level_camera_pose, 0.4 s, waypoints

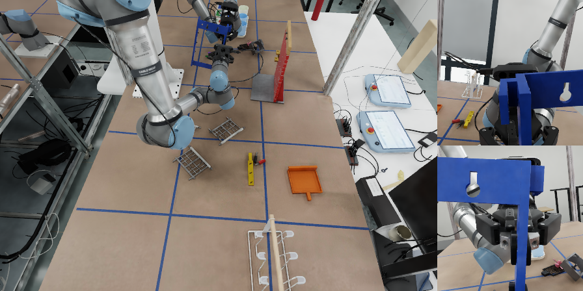R 24 728 1108, 6 16 99, 99 15 -8, 9. L 35 682 1119, -13 18 -97, -99 -14 10, 10. Camera 972, 1 82 58, 100 -1 0
R506682527506516599599515492009 L509670530487518403401486510010

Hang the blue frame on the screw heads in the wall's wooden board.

R506682527506516598599515492023 L509671530488518402401486509000
